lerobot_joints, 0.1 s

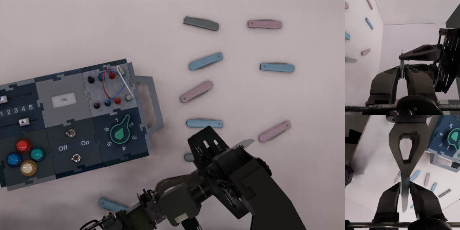R joints 31 -8 32 -2 66 -88, 254 -146 197, 0 0 -100, 86 50 0, 19. L joints -60 23 52 1 -75 91, 235 -113 194, 50 -87 -1, 1 -1 100, 8. Camera 301 -4 844, 8 -11 -99, -4 -99 11
{"right_j1.pos": 30.5, "right_j2.pos": -7.5, "right_j3.pos": 31.6, "right_j4.pos": -1.8, "right_j5.pos": 66.1, "right_j6.pos": -88.1, "right_grip.pos": 28, "left_j1.pos": -59.7, "left_j2.pos": 23.1, "left_j3.pos": 52.1, "left_j4.pos": 0.9, "left_j5.pos": -75.4, "left_j6.pos": 90.5, "left_grip.pos": 12}

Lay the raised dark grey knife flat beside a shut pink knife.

{"right_j1.pos": 30.5, "right_j2.pos": -8.0, "right_j3.pos": 32.0, "right_j4.pos": -1.8, "right_j5.pos": 66.2, "right_j6.pos": -88.1, "right_grip.pos": 0, "left_j1.pos": -59.8, "left_j2.pos": 22.8, "left_j3.pos": 51.9, "left_j4.pos": 0.3, "left_j5.pos": -75.5, "left_j6.pos": 90.2, "left_grip.pos": 0}
